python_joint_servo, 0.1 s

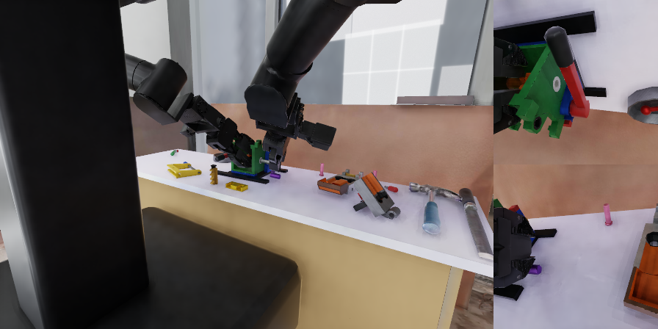R joints 15 -38 48 -102 -131 -26 -2, 284 -121 50, 66 32 -68, -71 -3 -71, 0. L joints 9 13 -63 -88 122 -46 -5, 277 -31 56, 76 -23 -61, 63 3 77, 16. Camera -368 -459 231, 80 55 -25, 57 -82 0
right.servo_j([0.257, -0.660, 0.846, -1.788, -2.295, -0.456, -0.035])
right.gripper.move(0.000)
left.servo_j([0.156, 0.230, -1.107, -1.539, 2.133, -0.811, -0.090])
left.gripper.move(0.016)

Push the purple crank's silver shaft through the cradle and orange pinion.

left.gripper.move(0.000)
